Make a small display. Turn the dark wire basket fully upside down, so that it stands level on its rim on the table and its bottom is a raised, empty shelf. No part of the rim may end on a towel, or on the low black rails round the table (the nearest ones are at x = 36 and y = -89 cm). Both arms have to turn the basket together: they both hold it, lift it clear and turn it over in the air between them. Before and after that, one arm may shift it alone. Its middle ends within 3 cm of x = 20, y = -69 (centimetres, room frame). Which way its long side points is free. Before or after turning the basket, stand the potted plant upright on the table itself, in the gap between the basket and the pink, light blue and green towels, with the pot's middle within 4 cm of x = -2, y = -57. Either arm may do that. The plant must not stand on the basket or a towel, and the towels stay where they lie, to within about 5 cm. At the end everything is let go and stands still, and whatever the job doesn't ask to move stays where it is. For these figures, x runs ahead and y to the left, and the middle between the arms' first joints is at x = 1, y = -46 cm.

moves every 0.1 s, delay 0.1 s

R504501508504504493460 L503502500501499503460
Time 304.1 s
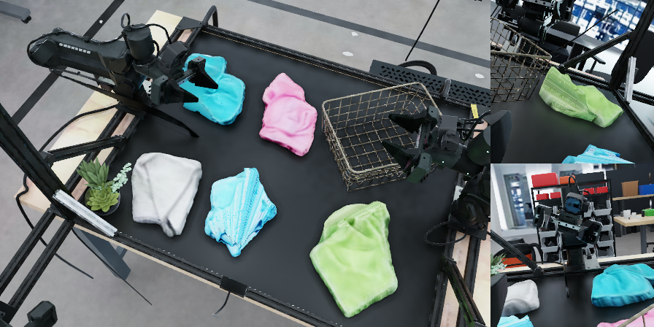C559 R577686387408487538537512592080 L480695417585500447451463421080

R507503516508508485460 L506503499502499506460
R517506525513512472460 L511505497504497510460
R525507532516514463468 L516507497505496513468
R537508535514513455480 L522509496506495515480
R544510534510511452492 L525510494507495516491
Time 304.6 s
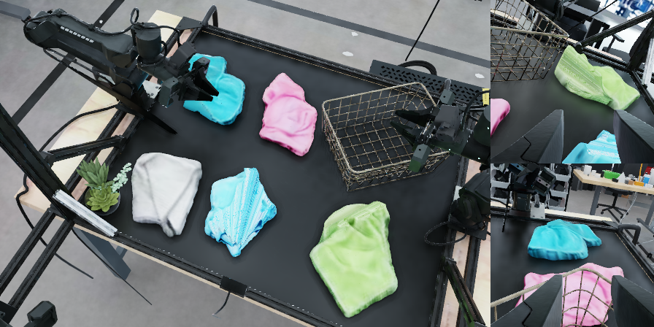C559 R587689400421521557550470581018 L487698415585519451462460417018

R553510531503506451500 L529511492508494514500
R556510528498503453500 L532513492509493513500
R558510525491497460500 L536514490510492511500
R557511523485493465500 L538514489510491510500
R554511520482489476500 L542516487511490508500
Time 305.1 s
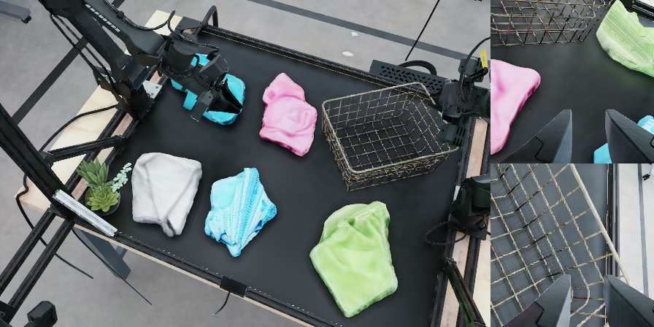C559 R615695413458573554516448584017 L503706411583546468481468407017

R548514516481484484500 L545516486511490506500
R537523511480482496500 L548517485512488504500
R528527508480480505500 L550518485512487502500
R514535503480482516500 L553519484511486498500
R505538500481485523500 L555520484511485496500
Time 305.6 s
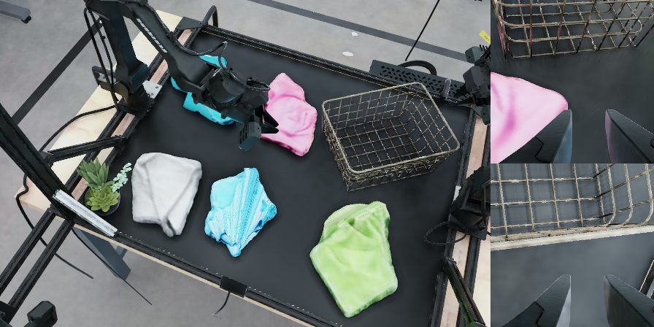C559 R632707419451586511485479597017 L527716403583555495503488401017

R496539498483489527500 L553519484509485494500
R494537498485493529500 L551517484508485492500
R494528498489496523500 L538514487505488493500
R496520499493498516500 L527509491503491494500
R498509499497500508500 L513504496501496497500
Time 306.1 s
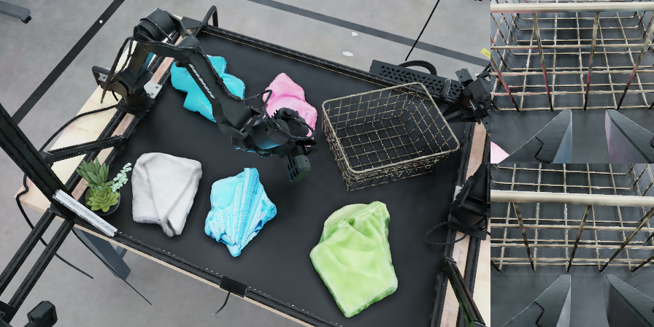C559 R630723418420559487479494598017 L549725397587545520524498403017

R499503500 L505501499
hold
hold
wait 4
R493507498497498502500 L508506502501500500500
R487515496495496505500 L516513506
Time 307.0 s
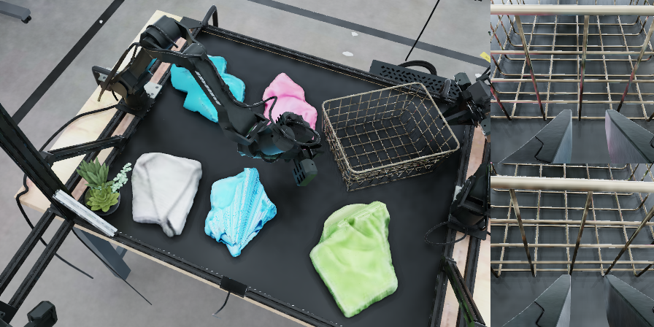C559 R629724418418556486479495598017 L551726397587544522525498403017

R484517494495496506500 L519516507501500501500
R484514495496498504500 L519514505
R486511496498499502500 L516510504
R487508497 L514507503
R489507498 L512505503
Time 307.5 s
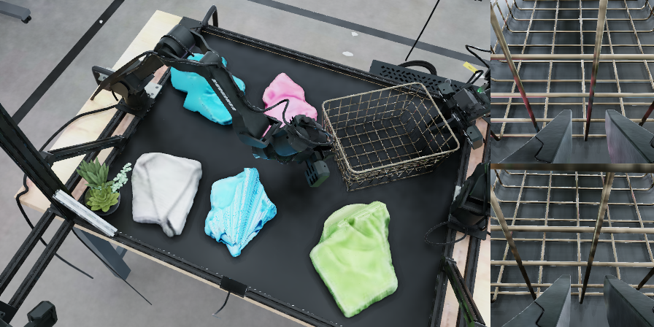C559 R622731415416550480476499597017 L560732400587544522525499403017

R489506497 L512506503
R494504498 L506504502
R498501499 L502501501
hold
hold
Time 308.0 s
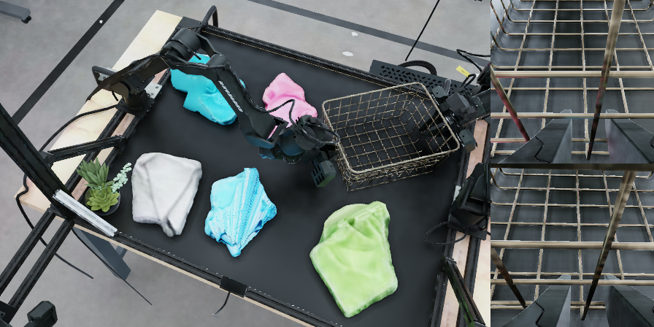C559 R619733415416550479476499597017 L563733401587544522525499403017

hold
hold
R500500500500500500483 L500501500501500500483
R500500500500500500483 L500500501501500500483
R500500500500500500493 L500500500500500500493
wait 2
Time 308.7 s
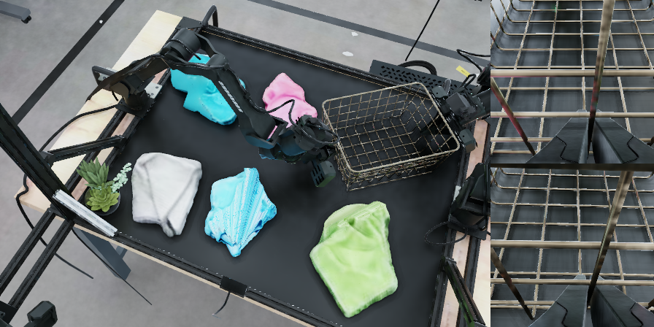C559 R619733415416550479476499597002 L563733401587544522525500403002

hold
R499490499497502500498 L499491501498500499498
R499481499495505500498 L498480501496500498498
R498467496484517501498 L496466507486497495498
R498458494473528503498 L494458513476495491498
R498460493466533504498 L493460516469493490498
R497467492464532504497 L494466516466493490498
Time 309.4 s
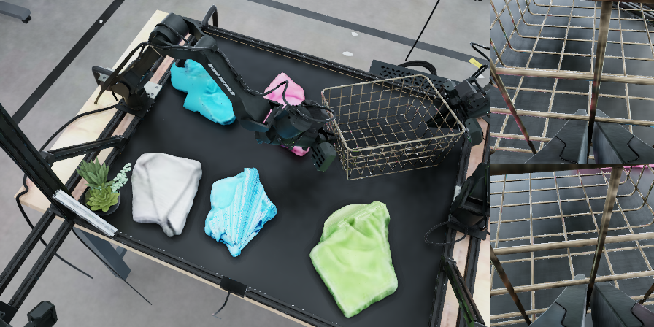C559 R618717413410543493507530595003 L560718404590541515529470409002

R497477493465529504497 L496475517466493492498
R498484495467526505497 L497481516466494494498
R498489495468523506497 L497486514467495496497
R498492495468521507497 L497490514468495497497
R498493496469519507497 L498492514469495499497
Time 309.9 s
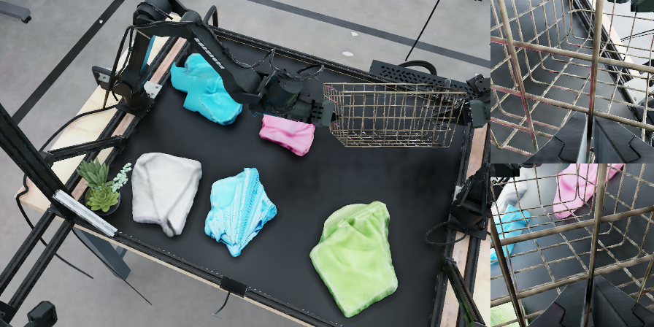C559 R617709410408537510537577552003 L559709411592538503534424445003

R497494497470517508497 L499492515469494500497
R498493500470516509497 L500491515469494500497
R498493501469516509497 L500491516470494500497
R498491504469516510497 L501490518470494501497
R499489505469515510497 L501489519470494502497
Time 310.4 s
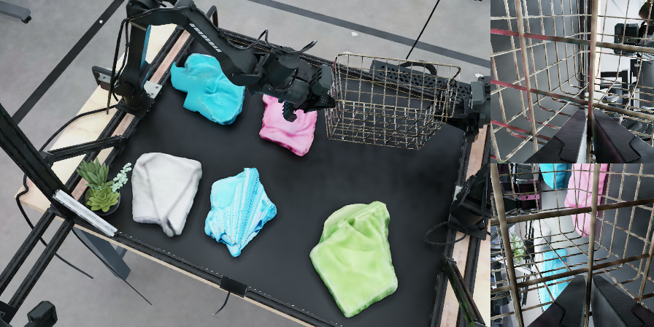C559 R616705410407532518532595494004 L558706419592539493539408495003

R501489507470514510497 L503489521470493503497
R502490509470514510497 L504491520470493503497
R504494509469514510497 L507494519470492505497
R506496507469513510497 L508497517470492506497
R508501505468512508497 L511500513470492507497
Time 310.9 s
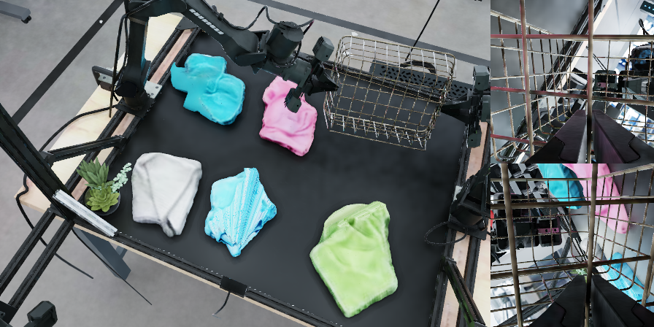C559 R617702414407528525508580440003 L561702429590541486543423547003

R510504504468511507497 L511505510470493508497
R511509501467510506497 L513509507469493509498
R512513499467509506497 L514512504469493510498
R514521498466508504497 L515519501470492512498
R515527497466507502497 L516523500471492513498
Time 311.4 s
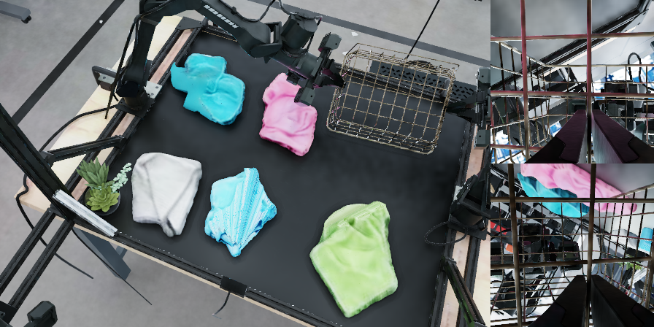C559 R623707414409533524489535407003 L567708432585547475543466583002

R515531500472505499497 L516529502476493512498
R514533503478503498497 L515531504481493511498
R511529504485502498497 L511527504488495508498
R508524503490501498497 L508523503493497505498
R504519502495500499497 L504517502496498503498
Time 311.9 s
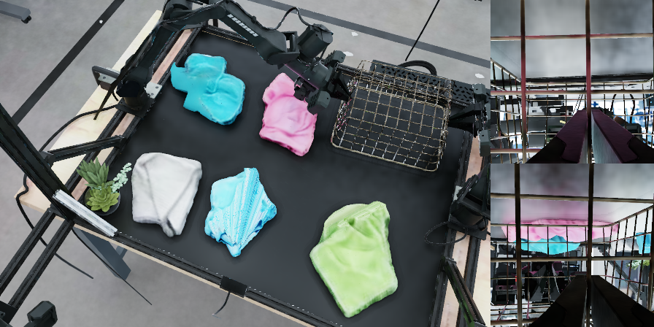C559 R629722415411542516483500401003 L573723433579553470536499593002

R502515501 L503514501
R501508501 L502507501
R500503500
hold
hold
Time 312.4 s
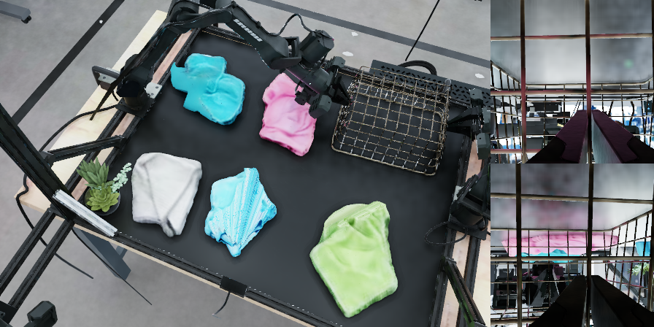C559 R630726416411543515483499401003 L573726433579553470535501594002

hold
R501502500499500499540 L499500500500500500540
R501503500499500499540 L499501500500500500540
R509498498500500500535 L491497502500500500534
R517493496500500500515 L484492503500501501514
R522489496500500498500 L468491498502504504500
R521487496499500497500 L457491491504508507500
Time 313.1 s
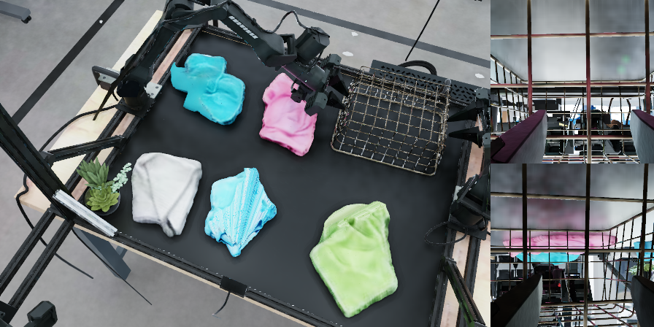C559 R635724415411544514483499401045 L567723435578554469536501593043

R517483497498501490500 L447497479507512511500
R513480497498500484500 L443500473508516512500
R510480498498500482500 L440503469507518513500
R508482499498501483500 L440502469506519512500
R504490499498501490500 L439501470506519511500
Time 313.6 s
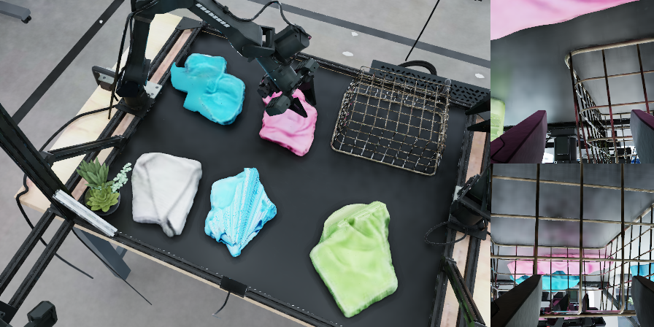C559 R642715414424564513483500401045 L539722422556572458560500580043

R501497499499500497500 L439501470506520510500
L439501471506522509500
L439501471505523509500
L439500471504524508500
L439500471503524508500
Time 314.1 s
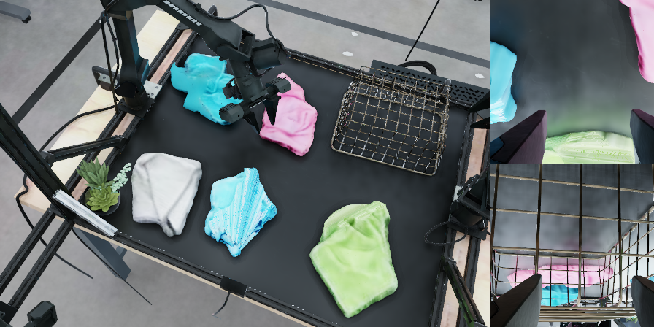C559 R642714413426566512483500401045 L509721407526582449585505552043

L438500471503526507500
L438500473503527507500
L438499473502528506500
L438498474501529506500
L437497475499531506500
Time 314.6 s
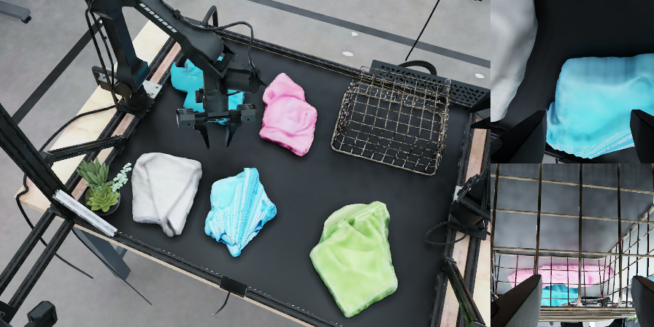C559 R642714413426566512483499401045 L478720393492585449599514508043

L437497476498532505500
L437496477497532505500
L436495477496533504500
L439495479495533504500
L441495481494532503500
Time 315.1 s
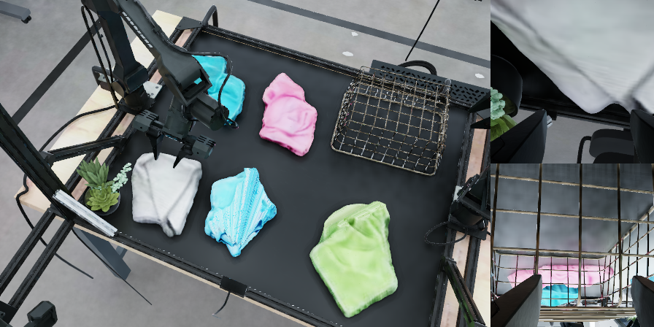C559 R642714413426566512483499401045 L447718381458580458585520452043

L456495486495524502500
L468497490496517502500
L486499496498508501500
L495500499
hold
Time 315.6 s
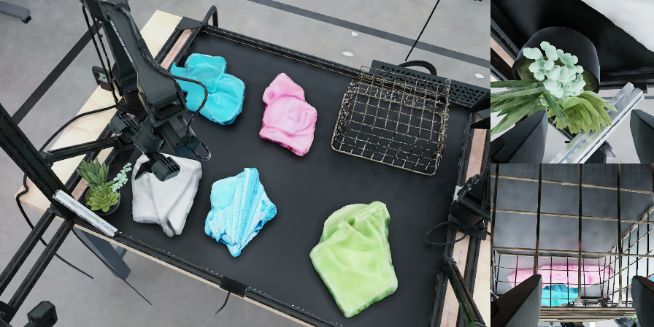C559 R642714413426566512483499401045 L433717377446577466570518431043

hold
hold
L493507499
L485514498
L483518496
L484518494500501500500
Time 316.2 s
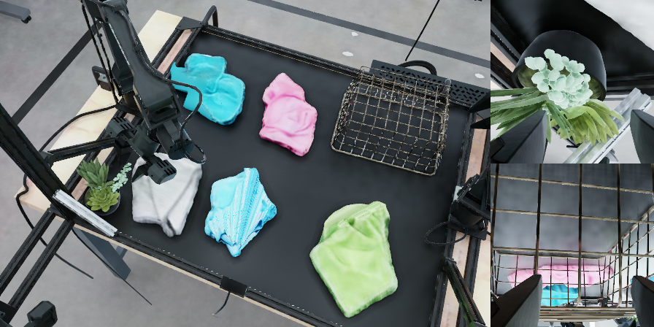C559 R642714413426566512483499401045 L429721376446577466569518430043

L486517494
L488515494
L491514494
L491513494
L495508497
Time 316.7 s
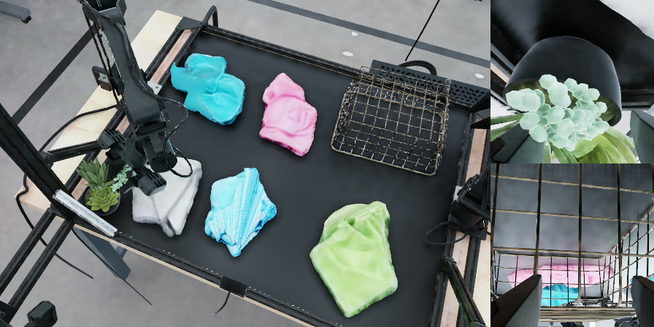C559 R642714413426566512483499401045 L423729373446577467569518430043

L498503500
hold
hold
hold
hold
L500500500500500501460
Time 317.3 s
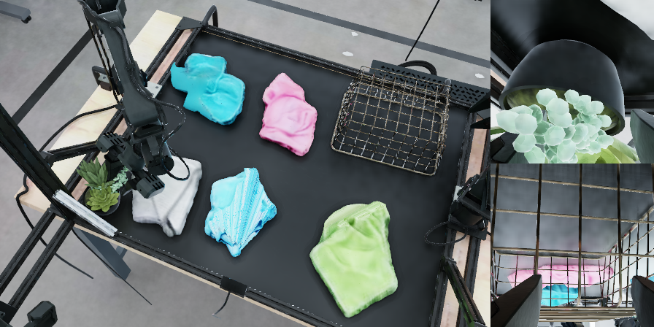C559 R642714413426566512483499401045 L423729373446577467569519430043

L500500500500500501460
L500500499500500500469
L500500500500500500475
L500500500500500500476
L500500500500500500476
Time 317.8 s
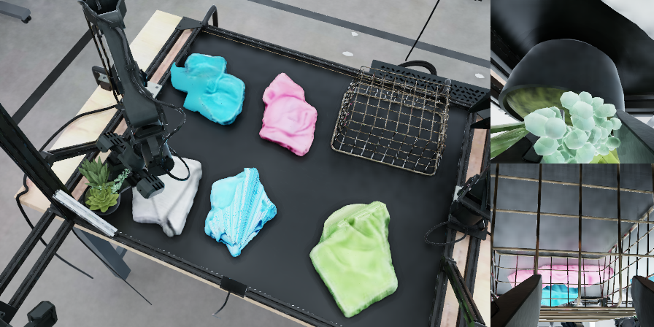C559 R642714413426566512483499401045 L423729373445577467569519430024

L505493499
L511486497500499500490
L522474492500495500490
L529466489500492500490
L538460485499486500490
L541459485499481500490
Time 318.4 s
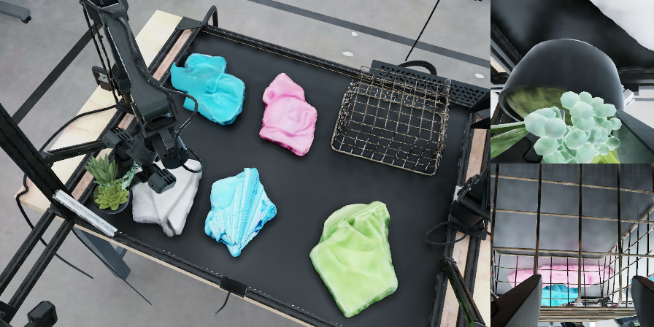C559 R642714413426566512483499401045 L434717369449577462576519438024

L546462487499476500490
L549465489499474501490
L554474496499474501490
L558482503499473500490
L558496512500475500490
